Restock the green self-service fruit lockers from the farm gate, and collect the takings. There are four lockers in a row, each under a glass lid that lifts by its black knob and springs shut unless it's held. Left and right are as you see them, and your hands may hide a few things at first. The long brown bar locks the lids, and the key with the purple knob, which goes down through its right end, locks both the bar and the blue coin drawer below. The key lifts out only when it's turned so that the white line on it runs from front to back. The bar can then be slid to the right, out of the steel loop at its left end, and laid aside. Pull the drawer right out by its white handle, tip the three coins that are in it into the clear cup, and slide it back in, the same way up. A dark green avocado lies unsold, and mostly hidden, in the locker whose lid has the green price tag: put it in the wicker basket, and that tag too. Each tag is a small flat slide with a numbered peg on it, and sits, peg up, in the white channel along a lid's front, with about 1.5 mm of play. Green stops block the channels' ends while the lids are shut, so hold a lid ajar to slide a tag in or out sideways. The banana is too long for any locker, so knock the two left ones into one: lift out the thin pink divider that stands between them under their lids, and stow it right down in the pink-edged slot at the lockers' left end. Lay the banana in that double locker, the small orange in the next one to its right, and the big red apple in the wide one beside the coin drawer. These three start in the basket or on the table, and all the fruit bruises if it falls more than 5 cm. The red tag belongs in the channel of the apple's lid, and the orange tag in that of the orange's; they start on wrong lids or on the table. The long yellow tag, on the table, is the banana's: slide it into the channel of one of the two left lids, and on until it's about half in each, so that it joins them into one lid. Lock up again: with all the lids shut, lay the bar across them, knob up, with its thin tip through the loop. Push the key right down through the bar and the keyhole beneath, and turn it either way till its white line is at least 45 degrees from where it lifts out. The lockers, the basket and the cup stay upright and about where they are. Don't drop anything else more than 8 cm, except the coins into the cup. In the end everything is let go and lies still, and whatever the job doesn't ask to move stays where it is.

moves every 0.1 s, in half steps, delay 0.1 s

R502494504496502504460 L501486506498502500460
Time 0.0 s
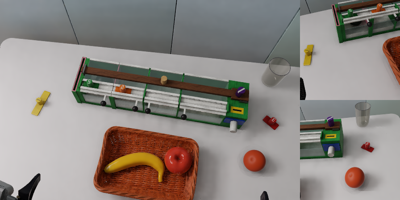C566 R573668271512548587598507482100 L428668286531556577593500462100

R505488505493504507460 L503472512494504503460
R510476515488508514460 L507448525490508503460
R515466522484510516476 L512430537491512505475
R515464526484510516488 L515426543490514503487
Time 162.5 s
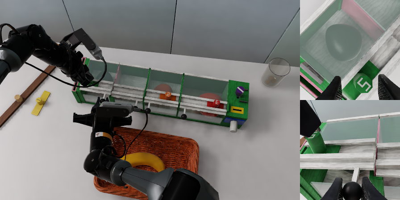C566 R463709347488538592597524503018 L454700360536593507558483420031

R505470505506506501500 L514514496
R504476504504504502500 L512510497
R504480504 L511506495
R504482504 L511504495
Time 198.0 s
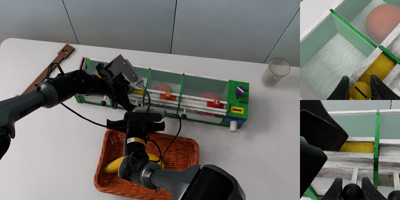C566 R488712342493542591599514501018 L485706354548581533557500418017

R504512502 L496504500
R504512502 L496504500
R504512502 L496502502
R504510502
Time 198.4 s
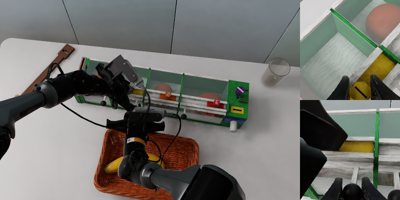C566 R488712342494543590599514500018 L485707354547581534558500418017

R502508502
R502506502
R502504502
R502502502
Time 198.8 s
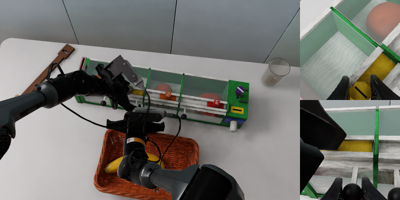C566 R488713342494543590599514500018 L485707354547582533558500418017

hold
hold
hold
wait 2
L498498500
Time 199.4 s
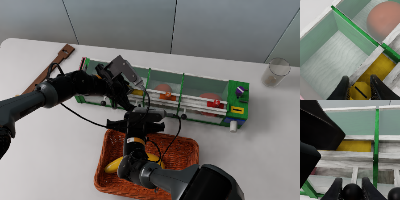C566 R488713342494543590599514500018 L484707354547582533558500419017

L496498500
L490498501
L486498502
L488498499
L484498500
L482498500
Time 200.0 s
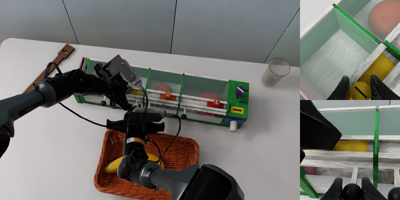C566 R488713342494543590599514500018 L483707354547582533557499418017

L482498500
L482498500
L482498500
L484498500
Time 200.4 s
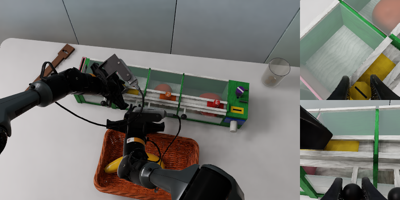C566 R488713342494543590599514500018 L481707354547582533557499418017

L482498500
L482498500
L484498500
L484498500
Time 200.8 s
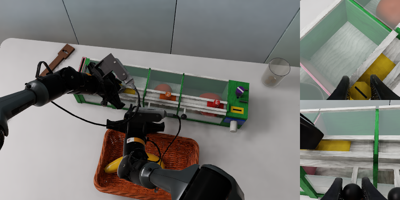C566 R488713342494543590599514500018 L478707355548582533557500418017

L482498500
L482498500
L482498500500500500500
L482500500
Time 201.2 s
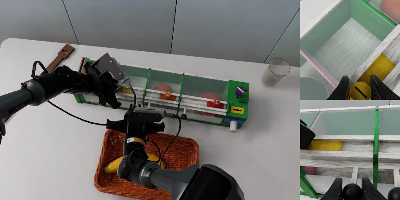C566 R488713342494543590599514500018 L476707355548582533557499418017

L486498500
L488500499
L488500499
L492500499
